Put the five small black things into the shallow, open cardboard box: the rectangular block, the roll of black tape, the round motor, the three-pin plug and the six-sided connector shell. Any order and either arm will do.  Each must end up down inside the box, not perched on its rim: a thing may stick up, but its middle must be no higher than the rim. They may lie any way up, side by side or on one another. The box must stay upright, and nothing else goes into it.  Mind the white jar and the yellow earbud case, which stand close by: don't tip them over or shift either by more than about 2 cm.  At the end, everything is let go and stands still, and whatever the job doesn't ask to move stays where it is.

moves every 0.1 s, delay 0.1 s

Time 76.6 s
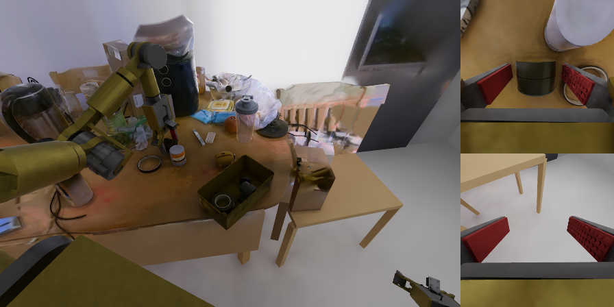C542 R657708318533569564590496457085e599647190 L443644415509599496466500406075e406589358 E524542

L500501500500500500483
L500500500500500500483
L500500500500500500484
L500500501500500500490
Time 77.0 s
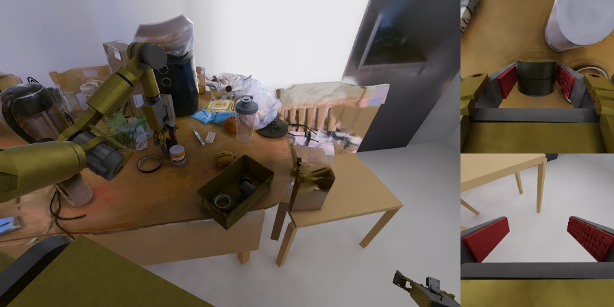C542 R657708318533569564590496457085e599647190 L443644415509599496466500406056e406589358 E524542

L500500500500500500491
L500500500500500500491
L500494500
L500488500
L501489501
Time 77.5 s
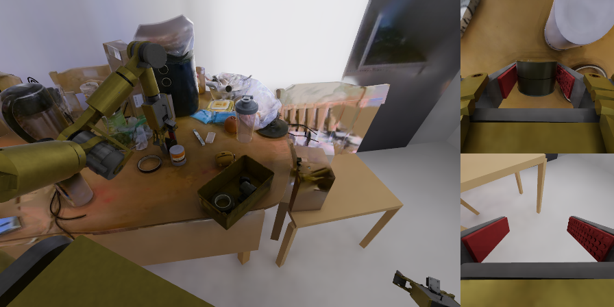C542 R657708318533569564590496457085e599647190 L443643415509600496466500406056e406589358 E524542

L500489501
L500486500
L500488500
L500489500
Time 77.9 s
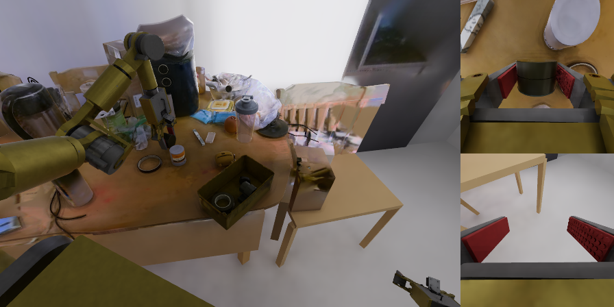C542 R657708318533569564590496457085e599647190 L443637416509600497466500406056e406585359 E524542

L500487500
L500489501
L501489501
L500487500
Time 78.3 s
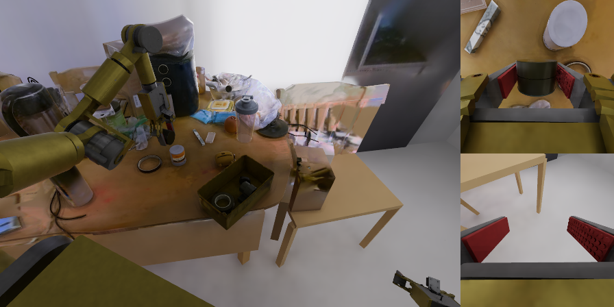C542 R657708318533569564590496457085e599647190 L443633416509600497466500406056e407582360 E524542

L500488500
L501488500
L501487500
L500489500
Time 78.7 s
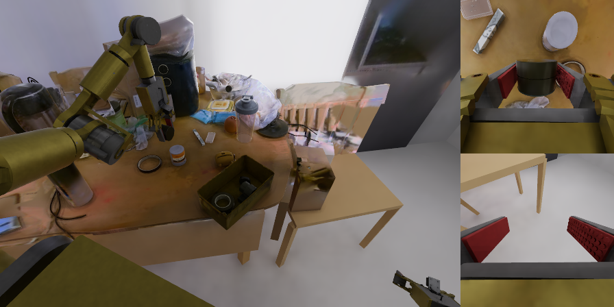C542 R657708318533569564590496457085e599647190 L443628416509600497466500406056e408579361 E524542

L500495500
hold
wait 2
L511499494500506500490e506501500
L541498476500520501490e522505499
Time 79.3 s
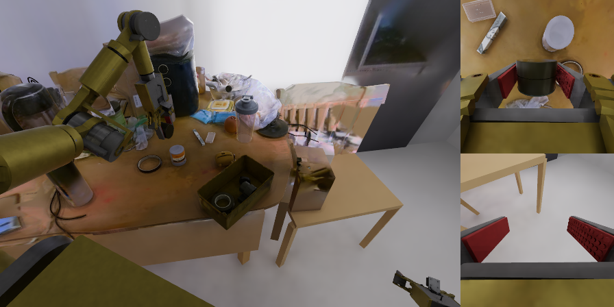C542 R657708318533569564590496457085e599647190 L443626415509600496465500406056e410578361 E524542

L575496451500537502490e543510496
L595494427501551502490e558513491
L596490410502558501490e565514485
L584487402503560501490e566512479
